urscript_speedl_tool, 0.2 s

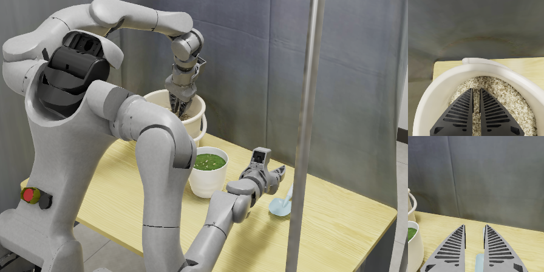R 205 1143 1578, 36 34 87, 92 0 -38, 44. L -88 1167 1931, -12 93 35, 78 31 -55, 15. Camera 1289, 0 55 84, 100 0 0

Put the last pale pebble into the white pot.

speedl(in_tool([0.000, 0.000, 0.000, 0.00, 0.00, 0.00]), a=5) # right
rq_move(159) # right
speedl(in_tool([0.009, 0.006, -0.007, -0.02, 0.02, -0.01]), a=5) # left
rq_move(226) # left
